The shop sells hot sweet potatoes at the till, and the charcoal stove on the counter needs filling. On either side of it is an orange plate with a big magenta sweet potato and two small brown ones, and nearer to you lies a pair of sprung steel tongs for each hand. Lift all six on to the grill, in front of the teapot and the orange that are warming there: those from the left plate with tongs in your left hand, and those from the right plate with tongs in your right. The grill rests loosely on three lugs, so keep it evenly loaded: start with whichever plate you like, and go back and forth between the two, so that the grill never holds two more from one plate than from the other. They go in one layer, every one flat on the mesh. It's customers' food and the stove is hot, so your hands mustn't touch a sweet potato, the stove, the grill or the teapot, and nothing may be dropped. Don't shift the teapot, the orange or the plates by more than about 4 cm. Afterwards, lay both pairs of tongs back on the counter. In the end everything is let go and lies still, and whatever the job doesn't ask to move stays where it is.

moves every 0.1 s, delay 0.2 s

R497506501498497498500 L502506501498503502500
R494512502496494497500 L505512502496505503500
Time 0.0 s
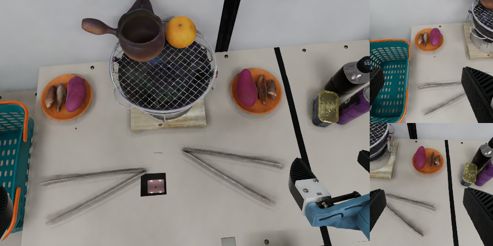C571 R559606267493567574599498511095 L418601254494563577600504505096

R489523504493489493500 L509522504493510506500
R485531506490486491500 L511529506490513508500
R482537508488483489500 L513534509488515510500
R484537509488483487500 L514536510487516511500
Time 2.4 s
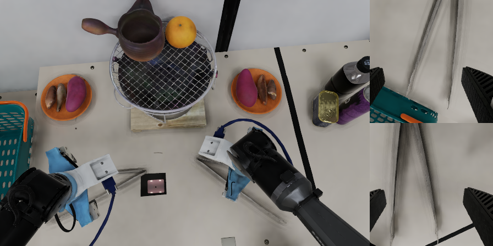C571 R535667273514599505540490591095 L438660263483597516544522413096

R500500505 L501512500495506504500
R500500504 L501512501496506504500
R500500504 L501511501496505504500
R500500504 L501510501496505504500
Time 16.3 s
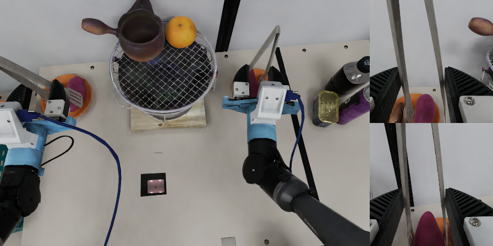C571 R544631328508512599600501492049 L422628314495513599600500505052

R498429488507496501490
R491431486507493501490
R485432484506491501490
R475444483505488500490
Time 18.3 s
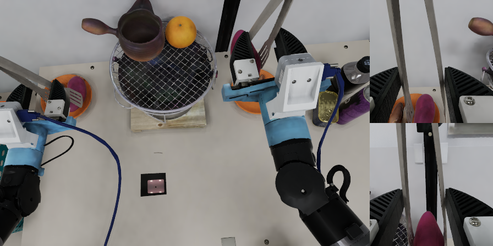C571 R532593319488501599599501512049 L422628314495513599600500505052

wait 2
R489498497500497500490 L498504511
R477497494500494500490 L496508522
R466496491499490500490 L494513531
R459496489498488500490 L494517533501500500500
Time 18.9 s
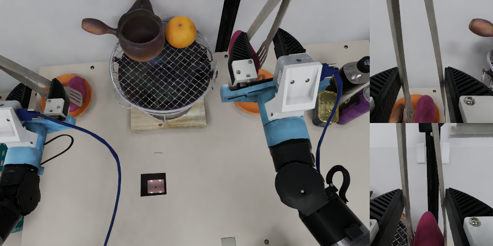C571 R529592318485501599599501515049 L421628317495513599600500505052

R462497490498489500490 L494516529
R461498491498489499490 L496516521
R459500491498489499490 L498517514
R459502492498489499490 L499517509
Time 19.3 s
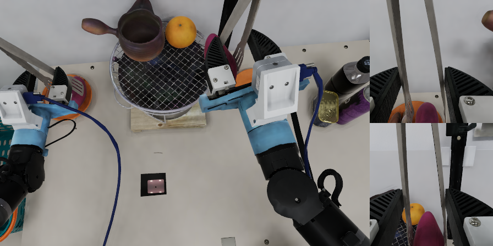C571 R517589314472501596596502528049 L419633326495513599600500505052

R457503492497489498490 L500517506
R456503492497489498490 L500516503
R457503492497489498490 L500516502
R456503492498489498490 L500517500
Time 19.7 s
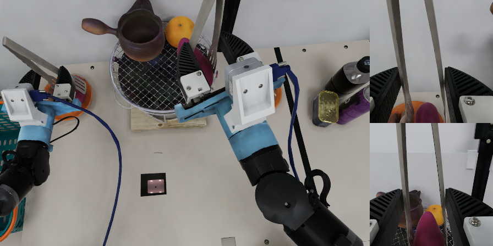C571 R503587310460502592592502540049 L419638329495512599600500505052

R455504492498489498490 L500519499
R457504493498489498490 L500520498
R456504499498490498490 L500516498
R455503505498491498490 L500512498
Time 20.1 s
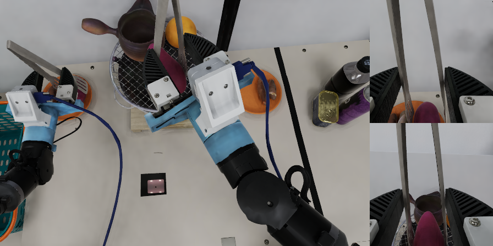C571 R490585307449503586586502551049 L419641329495511599600500505052

R460504507498493499490 L500509498
R465509517498496498490 L500508498
R468512527498498498490 L500507498
R477513523 L500505499
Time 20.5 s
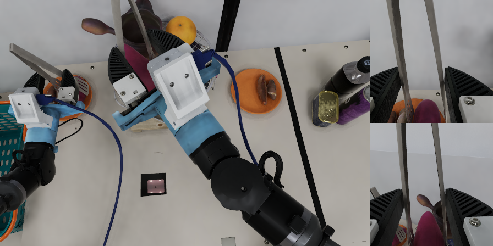C571 R477584309443503582582502557049 L419642329495511599600500505052

R486521517497499498490 L500503500
R493526513496500497490 L500500500
R495529511496500497490 L500500500499500500476
R496532510496501497490 L500500500499500500476
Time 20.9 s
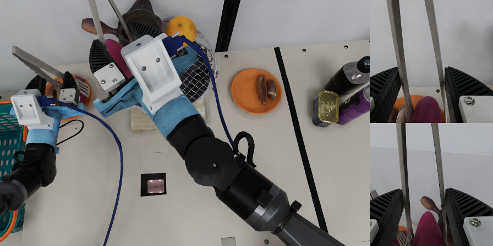C571 R471589315442506581581501558049 L419644329495512599600500505050

R497533508495500497490 L500500500499500500480
R498533508495500497490 L501499500499500500480
R499526507496501497490 L501489500500500500480
R500518505497501498490 L500478500
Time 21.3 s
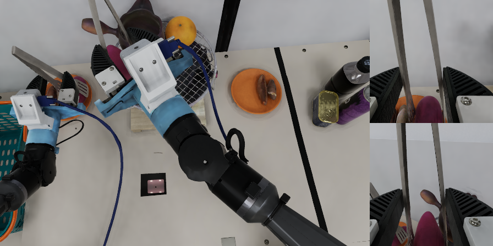C571 R470595316442509581581501558049 L419644329495512599600500505048

R501514504498501498490 L500464498503502499490
R501512504 L501451497507503498490
R501512504 L501454498508504498490
R501512504498501498514 L502452496510506497490
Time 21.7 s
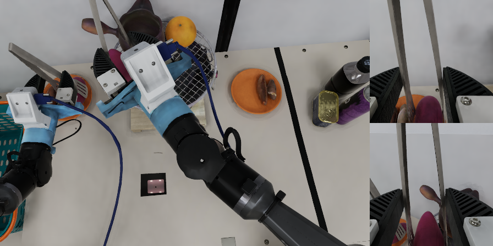C571 R469596316442510581581502558049 L419638327497513599600498504048

R501510503499501498509 L503452493511509495490
R502507503499501499505 L503454493511510495490
R502505502 L504450492511511496490
R502502502 L505445491512512496490
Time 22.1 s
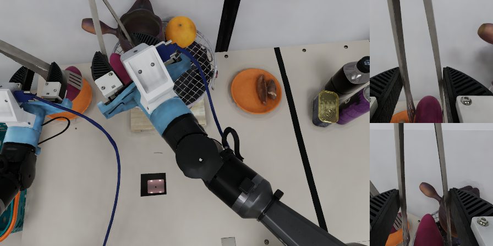C571 R469599317442512581581501558059 L419626326505506600600494496048

L505447491511511497490
R502487498502500501500 L508441488511514498490
R503475496504499503500 L511436485511516499490
R513461494506501504500 L518434482509519501490
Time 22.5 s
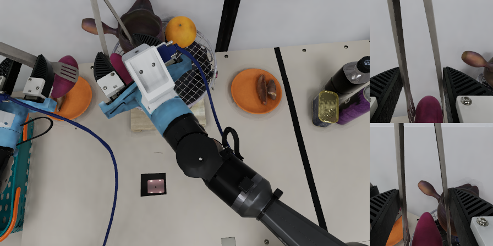C571 R470599317443513581582501558059 L420613323517497599598491483048

R522448491508502506500 L525434480507520504490
R535455493507505505495 L529449481503518505490
R543469496506507505495 L530462482501516505490
R547485499504509503500 L528471484499514505490
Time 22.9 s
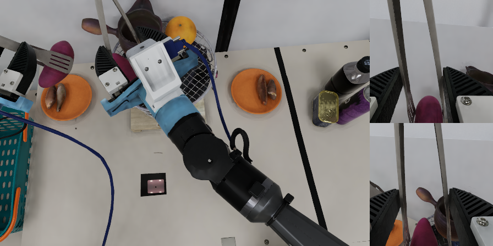C571 R475590316444506583583501556057 L426595318536492593593495463048

R535495499502507502500 L519479489499509503490
R535496498502507502495 L516483491499507503490
R538494498503507502495 L516485492499506502490
R545493499504509503500 L518485492499507502490
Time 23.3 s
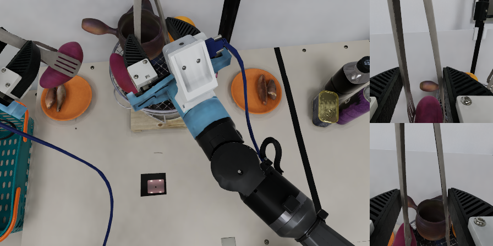C571 R488588316452504588588500548054 L433590315548497588588498452048

R536492499504507503500 L514486493500505502490
R536492498504507503500 L512487494500504501490
R539493498504508503500 L510488495500503501490
R545493498505509503500 L509488496501503501490
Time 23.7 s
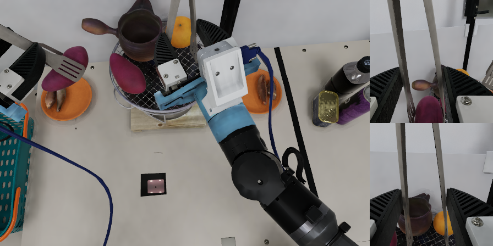C571 R500588317460501591591501540052 L437589313553501585585499447048

R535492499504508502500 L508488497
R536492499505508502493 L506488497
R539493498505508502493 L504489498
R545494498505510502495 L502489498
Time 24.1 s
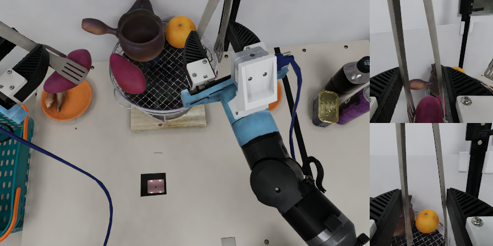C571 R512588317468497595595501532050 L438588312555503583583500445048

R535493498505508502500 L502489499
R535495498505508502495 L502489499
R538498498505508501495 L502490499
R544500499505510501500 L501493499
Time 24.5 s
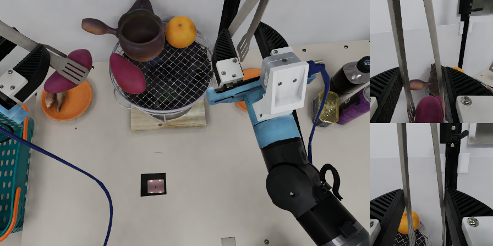C571 R525589318478494597597501522046 L439588312556503583583501444048

R534497498504508501500 L500495500
R531504498503507501500 L499498501
R531511498502507500500
R535518499501508500500
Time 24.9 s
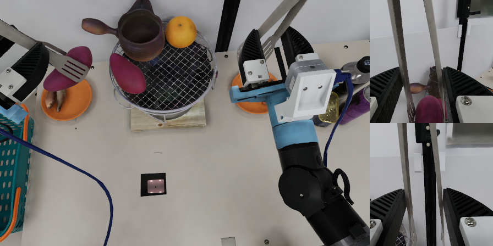C571 R537591318487492599599501513044 L439586312556501583583501444048

R527512498501506500500
R521515498500504500500
R518521499499503499500
R519529499498503499500
